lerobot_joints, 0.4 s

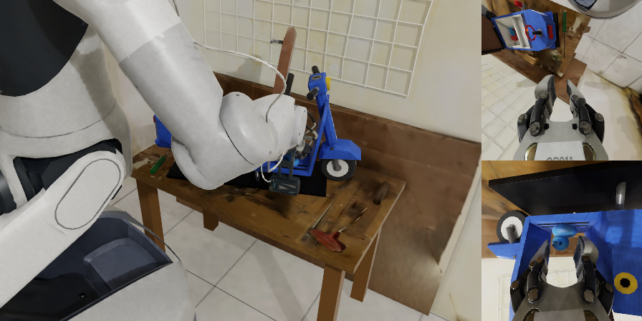R joints -73 -54 42 -78 128 -1 -26, 485 -150 89, 58 36 -73, -52 86 1, 47. L joints 1 6 29 -125 130 -35 32, 271 298 312, 15 -41 -90, -55 72 -42, 20. Camera -219 -780 684, 54 64 -55, 76 -65 0
{"right_j1.pos": -72.7, "right_j2.pos": -54.0, "right_j3.pos": 41.5, "right_j4.pos": -77.9, "right_j5.pos": 128.2, "right_j6.pos": -1.4, "right_j7.pos": -26.2, "right_grip.pos": 37, "left_j1.pos": 0.5, "left_j2.pos": 6.4, "left_j3.pos": 29.1, "left_j4.pos": -125.4, "left_j5.pos": 130.4, "left_j6.pos": -34.9, "left_j7.pos": 32.2, "left_grip.pos": 16}

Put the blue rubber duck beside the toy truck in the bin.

{"right_j1.pos": -72.7, "right_j2.pos": -54.0, "right_j3.pos": 41.5, "right_j4.pos": -77.9, "right_j5.pos": 128.2, "right_j6.pos": -1.5, "right_j7.pos": -26.3, "right_grip.pos": 8, "left_j1.pos": 0.5, "left_j2.pos": 6.4, "left_j3.pos": 29.1, "left_j4.pos": -125.4, "left_j5.pos": 130.4, "left_j6.pos": -34.9, "left_j7.pos": 32.2, "left_grip.pos": 16}
